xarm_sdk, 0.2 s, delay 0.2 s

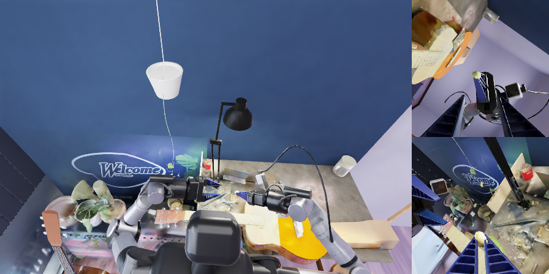R 349 -148 271, 45 77 -44, 56 -64 -53, 10. L 348 -55 292, 19 -95 -24, 60 -8 80, 46. Camera -128 0 1157, 68 2 -73, 5 -100 3
right.set_servo_cartesian([348.7, -148.4, 271.2, -130.0, -46.2, 0.7])
right.set_gripper_position(82)
left.set_servo_cartesian([347.8, -55.2, 291.6, 107.0, 33.7, 21.2])
left.set_gripper_position(380)

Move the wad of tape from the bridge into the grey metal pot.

right.set_servo_cartesian([351.6, -135.0, 275.2, -127.5, -46.7, 0.4])
right.set_gripper_position(3)
left.set_servo_cartesian([346.7, -65.2, 287.2, 105.1, 37.0, 20.5])
left.set_gripper_position(370)
